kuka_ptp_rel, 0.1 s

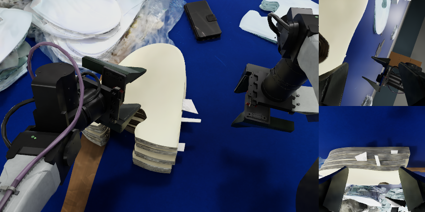R joints -6 99 86 -77 -9 95, 325 -164 153, 3 16 -99, -98 19 0, 87. L joints -5 64 40 -4 22 -81, 334 65 209, 79 -44 -43, 39 -18 90, 87. Camera 1 0 711, 50 3 -86, 1 -100 -2

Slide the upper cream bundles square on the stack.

R: GRIP(87.0)
L: PTP_REL {A1 1.42, A2 4.05, A3 3.38, A4 -0.85, A5 1.82, A6 1.72}
L: GRIP(87.0)
